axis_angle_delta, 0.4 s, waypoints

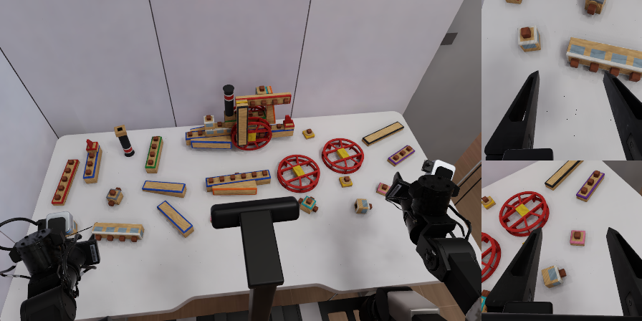R 226 -397 192, 85 -37 -38, -46 -87 -18, 55. L 193 372 128, 78 15 -60, 12 -99 -8, 55. Camera -175 45 830, 62 -7 -78, -11 -99 0

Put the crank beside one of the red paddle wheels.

right position: 13.7 -6.5 -6.8; rotation: 0.18 0.58 -0.79 26.8; gripper: 5.4
left position: 7.2 8.1 -6.6; rotation: -0.34 0.91 0.24 24.1; gripper: 5.4
